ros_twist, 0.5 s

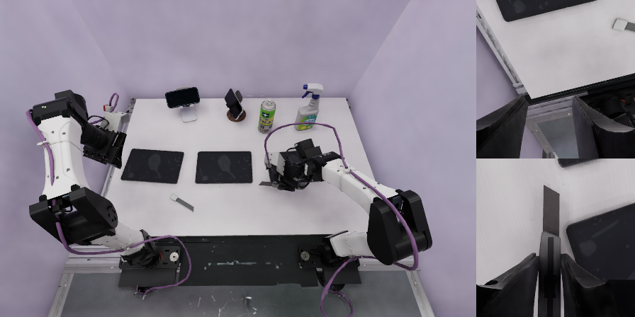R 249 -153 77, 15 60 -79, 97 -24 0, 23. L 257 406 231, 23 -8 -97, -29 -96 1, 45. Camera -112 9 857, 52 -1 -86, -1 -100 0

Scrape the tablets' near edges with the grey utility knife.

right_twist: {linear: {x: 0.048, y: -0.219, z: 0.022}, angular: {x: -0.22, y: 0.02, z: 0.05}}
right_gripper: {position: 0.000}
left_twist: {linear: {x: 0.000, y: 0.000, z: 0.000}, angular: {x: 0.00, y: 0.00, z: 0.00}}
left_gripper: {position: 0.046}
